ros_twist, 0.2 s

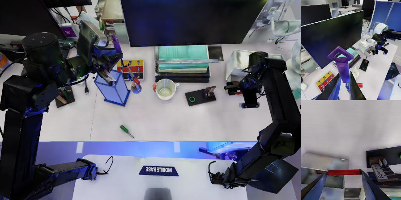R 373 -348 110, 7 1 -100, -11 99 0, 65. L 310 127 466, 65 -68 -34, -72 -69 2, 15. Camera 7 5 866, 38 5 -92, 5 -100 -4

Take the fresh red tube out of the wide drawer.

right_twist: {linear: {x: -0.199, y: 0.171, z: -0.047}, angular: {x: 0.01, y: -0.02, z: 0.59}}
right_gripper: {position: 0.055}
left_twist: {linear: {x: -0.044, y: -0.131, z: -0.173}, angular: {x: 0.00, y: -0.03, z: -0.97}}
left_gripper: {position: 0.000}
